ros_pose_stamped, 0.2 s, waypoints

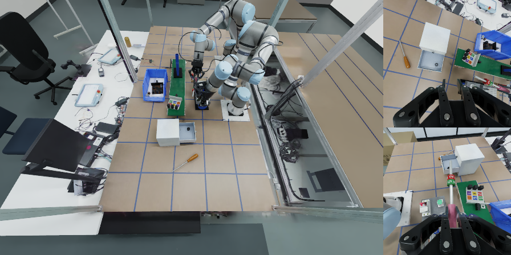R 397 284 265, 7 50 -87, 99 -14 0, 21. L 380 565 342, 29 -12 -95, 25 -95 20, 35. Camera 461 1142 1032, -4 -49 -87, -100 0 5
right_pose: {position: {x: 0.3967, y: 0.2838, z: 0.2651}, orientation: {x: -0.729, y: -0.634, z: -0.197, w: 0.169}}
right_gripper: {position: 0.0206}
left_pose: {position: {x: 0.3800, y: 0.5653, z: 0.3416}, orientation: {x: 0.977, y: 0.138, z: 0.139, w: 0.081}}
left_gripper: {position: 0.0347}

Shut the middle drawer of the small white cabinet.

right_pose: {position: {x: 0.3967, y: 0.2838, z: 0.2649}, orientation: {x: -0.729, y: -0.634, z: -0.197, w: 0.169}}
right_gripper: {position: 0.0003}
left_pose: {position: {x: 0.3768, y: 0.5737, z: 0.3413}, orientation: {x: 0.976, y: 0.102, z: 0.185, w: 0.048}}
left_gripper: {position: 0.0351}
